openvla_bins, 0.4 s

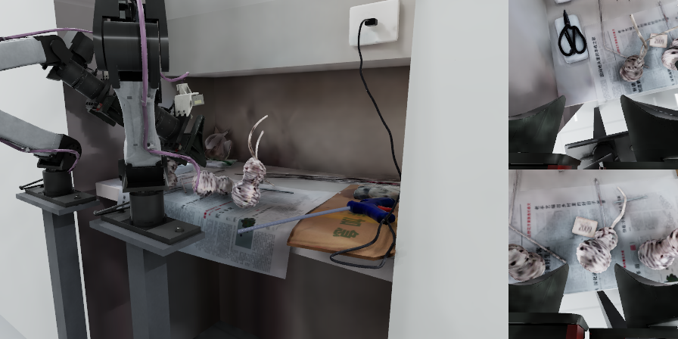R -150 -24 887, 59 41 69, 74 6 -67, 71. L -375 -133 994, 60 47 64, 66 15 -73, 86. Camera 258, 0 -98 -20

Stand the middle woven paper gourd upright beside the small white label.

127 123 126 129 127 127 209 128 128 128 128 128 128 255
